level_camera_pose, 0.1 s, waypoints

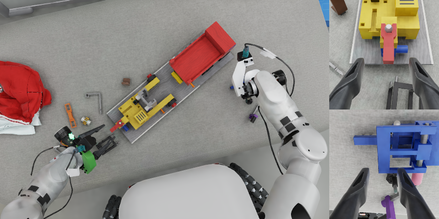R 237 981 152, -4 100 8, 94 1 33, 26. L -149 946 19, 66 47 58, 65 2 -76, 41. Camera 1023, 1 100 9, 100 -1 0
R559745288496600508594501533026 L463737255566547558565502424041

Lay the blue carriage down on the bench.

R559747288495600508594502533026 L463737255566548557565501424041
